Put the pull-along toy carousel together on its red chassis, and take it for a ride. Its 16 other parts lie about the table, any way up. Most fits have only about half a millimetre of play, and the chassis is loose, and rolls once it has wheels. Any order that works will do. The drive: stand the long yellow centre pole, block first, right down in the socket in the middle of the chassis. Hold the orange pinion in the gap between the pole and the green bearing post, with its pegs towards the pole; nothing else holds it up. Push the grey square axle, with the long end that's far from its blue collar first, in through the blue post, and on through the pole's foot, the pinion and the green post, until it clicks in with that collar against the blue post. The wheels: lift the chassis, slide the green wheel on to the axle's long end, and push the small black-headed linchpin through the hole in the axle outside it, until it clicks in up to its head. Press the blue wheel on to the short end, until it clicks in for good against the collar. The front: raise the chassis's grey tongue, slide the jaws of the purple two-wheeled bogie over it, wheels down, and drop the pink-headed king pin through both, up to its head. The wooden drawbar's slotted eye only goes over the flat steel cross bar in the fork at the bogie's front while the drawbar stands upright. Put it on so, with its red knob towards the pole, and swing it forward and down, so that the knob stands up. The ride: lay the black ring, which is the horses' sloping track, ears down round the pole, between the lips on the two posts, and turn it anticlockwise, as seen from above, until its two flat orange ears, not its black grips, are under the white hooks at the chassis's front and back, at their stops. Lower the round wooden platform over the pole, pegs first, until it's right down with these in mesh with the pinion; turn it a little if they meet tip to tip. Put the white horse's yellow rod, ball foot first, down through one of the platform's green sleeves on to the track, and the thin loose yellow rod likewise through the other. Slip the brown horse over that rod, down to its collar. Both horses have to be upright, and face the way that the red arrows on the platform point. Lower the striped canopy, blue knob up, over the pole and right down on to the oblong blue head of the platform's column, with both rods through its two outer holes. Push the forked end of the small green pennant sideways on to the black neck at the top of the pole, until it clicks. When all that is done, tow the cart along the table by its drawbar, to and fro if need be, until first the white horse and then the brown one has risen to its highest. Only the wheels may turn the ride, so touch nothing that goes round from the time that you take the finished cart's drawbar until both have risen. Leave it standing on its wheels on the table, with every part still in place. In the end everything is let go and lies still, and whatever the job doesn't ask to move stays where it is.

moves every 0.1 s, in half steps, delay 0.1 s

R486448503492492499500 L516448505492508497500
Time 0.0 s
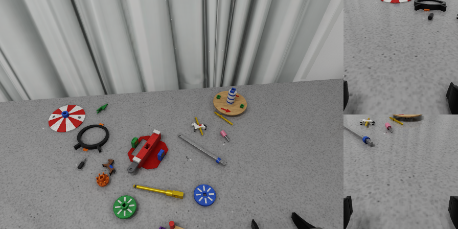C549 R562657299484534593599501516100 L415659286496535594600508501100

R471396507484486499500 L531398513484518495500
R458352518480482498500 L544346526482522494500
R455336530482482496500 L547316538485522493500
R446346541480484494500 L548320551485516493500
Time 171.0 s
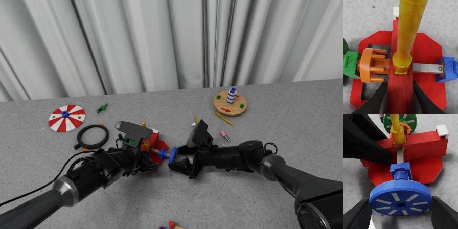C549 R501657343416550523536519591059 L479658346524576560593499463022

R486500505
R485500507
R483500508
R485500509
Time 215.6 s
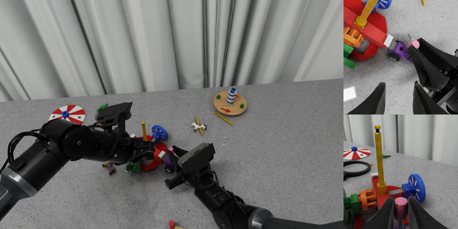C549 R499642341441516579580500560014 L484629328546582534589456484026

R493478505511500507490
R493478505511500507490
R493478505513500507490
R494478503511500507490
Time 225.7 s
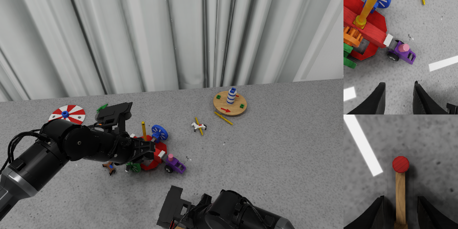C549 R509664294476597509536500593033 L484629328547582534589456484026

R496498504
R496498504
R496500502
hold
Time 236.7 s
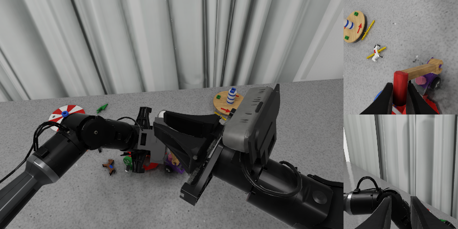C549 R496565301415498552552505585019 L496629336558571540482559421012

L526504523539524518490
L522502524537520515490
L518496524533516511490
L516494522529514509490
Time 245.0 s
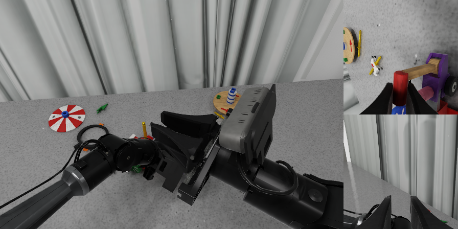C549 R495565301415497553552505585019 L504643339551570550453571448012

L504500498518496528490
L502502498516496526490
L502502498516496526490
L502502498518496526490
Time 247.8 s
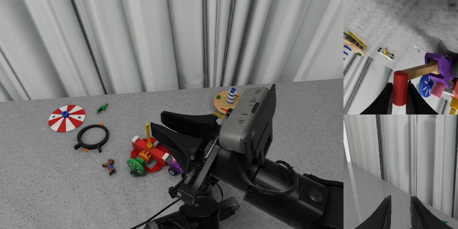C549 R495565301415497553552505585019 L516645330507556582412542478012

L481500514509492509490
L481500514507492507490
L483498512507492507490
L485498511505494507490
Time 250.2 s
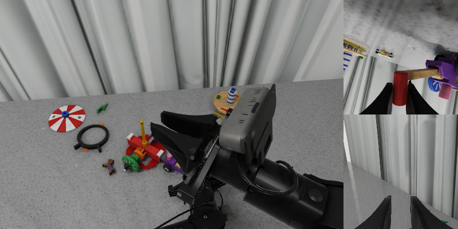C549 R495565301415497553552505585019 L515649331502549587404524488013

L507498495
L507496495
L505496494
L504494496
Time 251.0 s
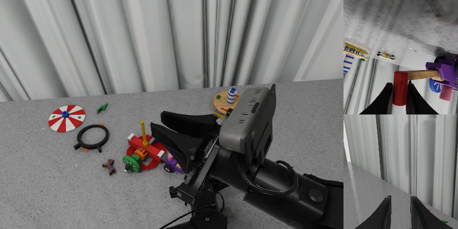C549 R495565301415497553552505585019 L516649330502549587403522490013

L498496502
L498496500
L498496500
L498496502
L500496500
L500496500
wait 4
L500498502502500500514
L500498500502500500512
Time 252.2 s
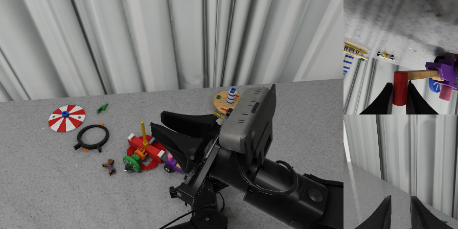C549 R495565301415497553552505585019 L516649330502550587403522489016

L500498500500502500505
hold
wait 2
L499482470
L498464440
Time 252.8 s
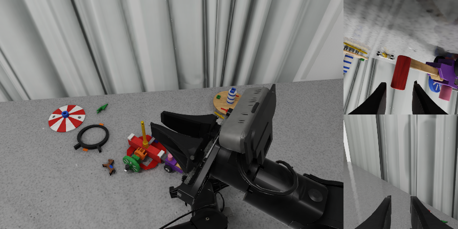C549 R495565301415497553552505585019 L516649330502550587403522489025

L462468452485490493500
L424480479469478485500
L386492499452468475507
L365498504444464471507
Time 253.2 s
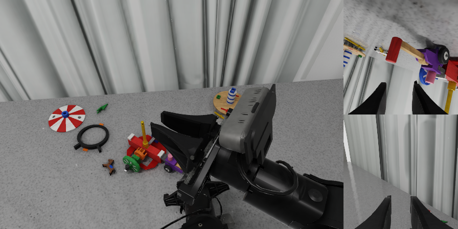C549 R495565301415497553552505585019 L510642323501557582406528482026

L368498494441464462500
L381496483442466456500
L402492471445466449500
L415490468449466443500
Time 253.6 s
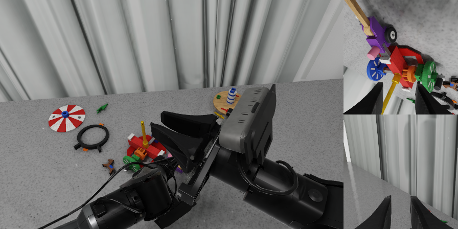C549 R495565301415497553552505585019 L484637323499581559424538448031

L431484469454466437500
L440480472458466434500
L452476479464462432500
L459472488466460431500
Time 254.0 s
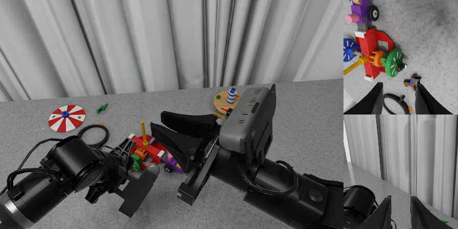C549 R495565301415497553552505585019 L469631319513589544448544427031

L463474505470454431500
L464476519474450431500
L458488538474446433500
L453496554474442433500
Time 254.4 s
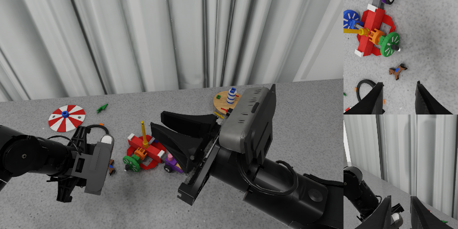C549 R495565301415497553552505585019 L454624319530587540491545411031

L443518571472438437500
L432534584470436439500
L429568594463438442500
L427594598459442442500
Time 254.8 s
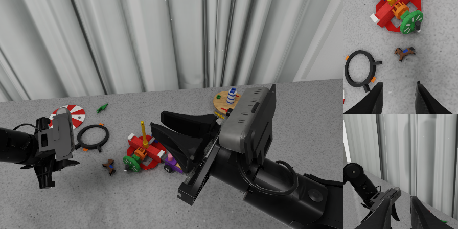C549 R495565301415497553552505585019 L440626327534585541527532409031

L434604606471446445500
L439604615483450448500
L454592610496456455500
L462582601502462460500
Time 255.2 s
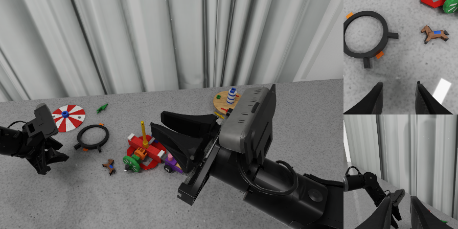C549 R495565301415497553552505585019 L424645342539584537558508419031

L476566582505468466500
L486552567507474470500
L497528550506480474500
L507510537506484476500
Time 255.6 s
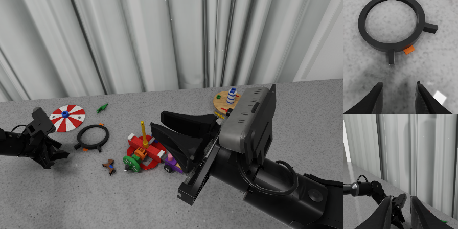C549 R495565301415497553552505585019 L419656349541582541566505425031

L511500529506488478500
L514498525506488480500
L512498525504488480500
L512498525504488480500
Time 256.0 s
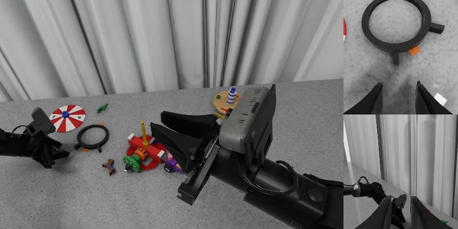C549 R495565301415497553552505585019 L419656350541581542567505426031

L512496521504490480500
L512490517503492484500
L511490511503494488500
L509492507503496492500
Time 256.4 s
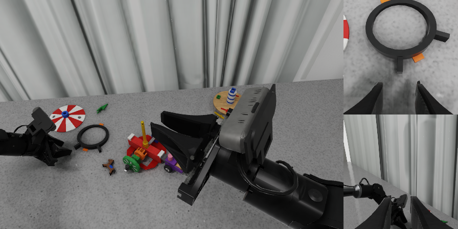C549 R495565301415497553552505585019 L420657352544578544569501428031

L506494503
L504496500
hold
hold
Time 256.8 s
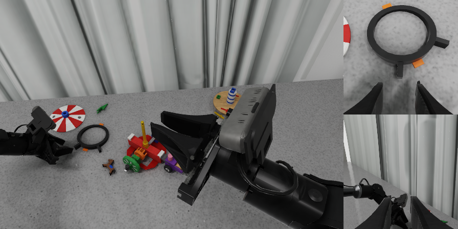C549 R495565301415497553552505585019 L420656353545577545571500429031

hold
L507510507
L515520513
L518530520
L524534520
L521530516
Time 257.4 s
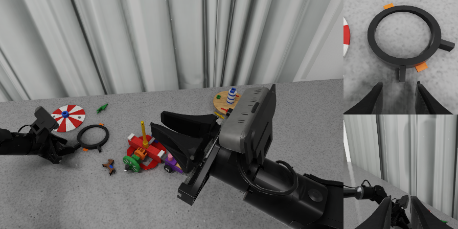C549 R495565301415497553552505585019 L422659355545577546571500430031

L519524514
L515516511
L513512507
L510506505
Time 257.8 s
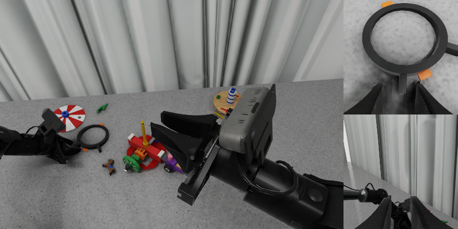C549 R495565301415497553552505585019 L424663357545577545572500430031

L508502503
L506500501
L506500501
L506500501
L506500501
L506500501
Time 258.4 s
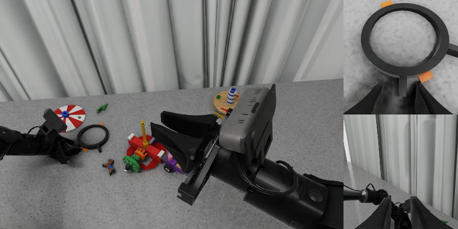C549 R495565301415497553552505585019 L424663358545577545571500430031

hold
hold
hold
hold
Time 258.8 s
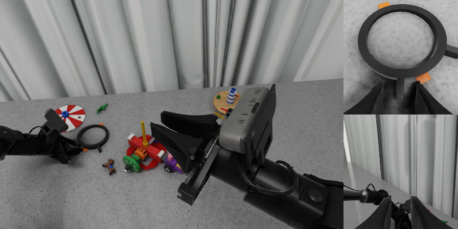C549 R495565301415497553552505585019 L425663358545577545571500429031

L498498500500500500470
L498500500500500500470
L500500500500500500485
L500498500500500500495
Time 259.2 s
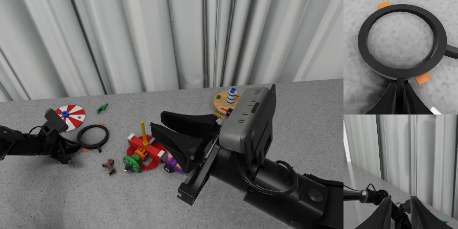C549 R495565301415497553552505585019 L425663358545577545571500429007

L498498500500500500495
L500500500500500500495
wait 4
R524548522494510477500 L500468500
R548598545486518457500 L500438500
R550638567479520440500 L513422491490488501495
R541652574474514435500 L528416477478478504495
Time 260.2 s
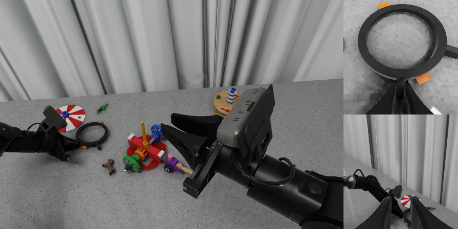C549 R500573307420511559559502581019 L425659358544577545572500430007

R535652578468506437500 L535416469473466508495
R531656581463500440500 L533416465473458512495
R530636569462492452500 L521412468481448514495
R529610557465486467500 L513408471487442515495
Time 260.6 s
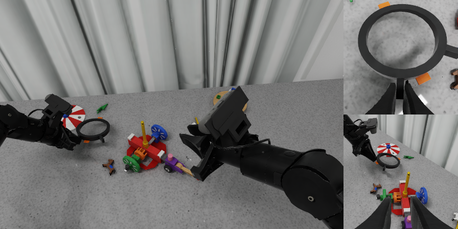C549 R508599321434547558563494577019 L431647353533586539582494444007

R525574534470482479500 L506398476499434514495
R519552516475482488500 L504390480511430513495
R506526497484484497500 L509376489528428505495
R497508486490488501500 L513364495540428500495
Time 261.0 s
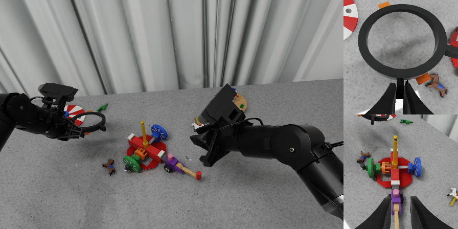C549 R514613331439564547559497580019 L435631348513589543597498475007

R490496479494490503500 L523356492549432491495
R488494477493492505500 L532352485556436485495
R488494477493492505500 L555366469556448479495
R488494477493492505500 L574380457557458475495
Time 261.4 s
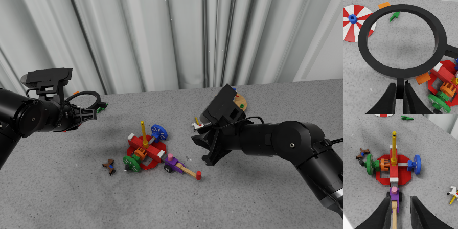C549 R514614331439565545558498582019 L446609342499577564599491512007

R492494481494494503500 L593442452543478486495
R495494487 L601500451530492501495
R499496492 L609550478525508512495
R498498496 L614572505527518515495
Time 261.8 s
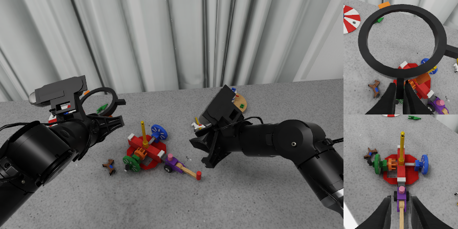C549 R513613329437565542555500583019 L464608329500569572597482517007

L599572535529520511495
L588572552529518509495
L561554558528512505495
L543536558528508505495
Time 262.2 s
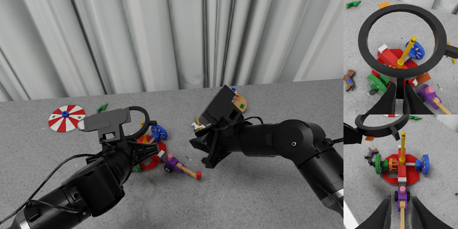C549 R513613329437565542555501583019 L477622331505566575598481510007

L524540546513508511495
L511554535500508520495
L502568526492508525495
L500576524485508527495
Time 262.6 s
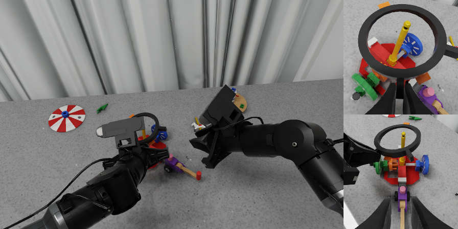C549 R513613328437565542555500583019 L482633334505568573598483510007

L498570524485508527495
L494560524487506527495
L492536525496506522495
L490520525504504516495
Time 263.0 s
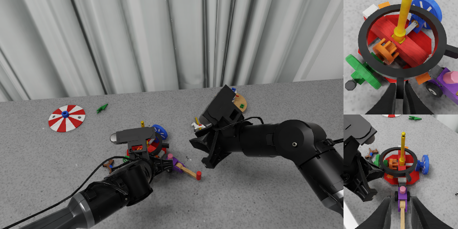C549 R513613328436565542556501583019 L483650334499580560599495509007

L489500527511504513495
L489488527513504511495
L490484525513504509495
L490484525513504509495
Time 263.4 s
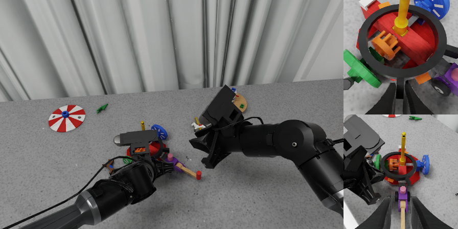C549 R513613328436565542555501583019 L483652334498581559599496509007

L490484525515504509495
L490484525515504509495
L492484523513504509495
L494486520511504507495
L497490514508502505495
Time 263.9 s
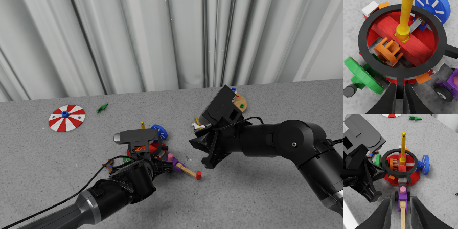C549 R513613328436565542555501583019 L481651336496579561600499508007

L499492508
L500494504
L502496502
hold
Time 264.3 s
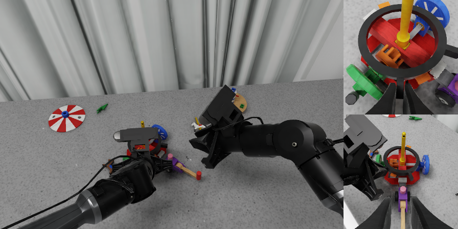C549 R513613328436565542555501583019 L481650337495577563600500507007

hold
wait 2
L500504500
L500510502502502500495
L500508502
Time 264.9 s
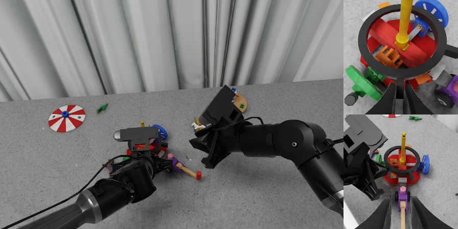C549 R513613328436565542555501583019 L481650337495577563600500508007

L500508500
L496508498
L496510498
L496510496
